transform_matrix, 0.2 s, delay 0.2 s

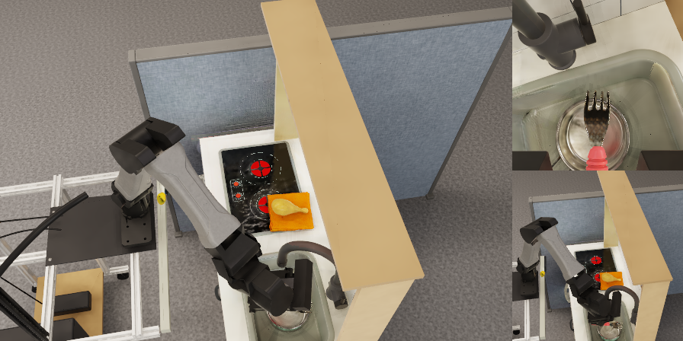R 284 -293 98, 52 -1 -85, -27 -95 -15, 18. Camera 189 -686 1124, 9 58 -81, 99 -17 -1
matrix: 0.809 -0.267 0.524 0.284 -0.305 -0.952 -0.013 -0.293 0.503 -0.149 -0.851 0.098; gripper: 0.018

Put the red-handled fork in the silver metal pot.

matrix: 0.788 -0.318 0.527 0.293 -0.346 -0.937 -0.048 -0.290 0.510 -0.145 -0.848 0.077; gripper: 0.011
